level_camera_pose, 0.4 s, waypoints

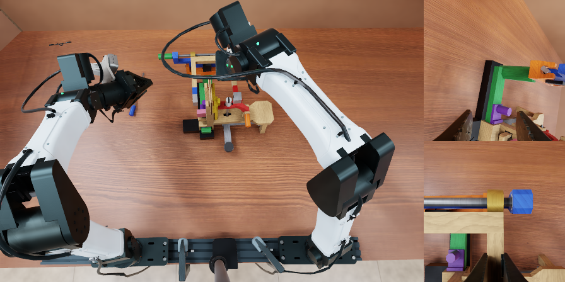R 55 583 390, -6 87 49, 100 3 7, 12. L -183 634 366, 59 59 55, 60 -78 20, 35. Camera 787, 0 95 31, 100 0 0
R514646347494587549600503507012 L454658341559559555560422520035

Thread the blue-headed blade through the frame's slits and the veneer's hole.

R514646348494587549600503507000 L443669338539567563585447503036
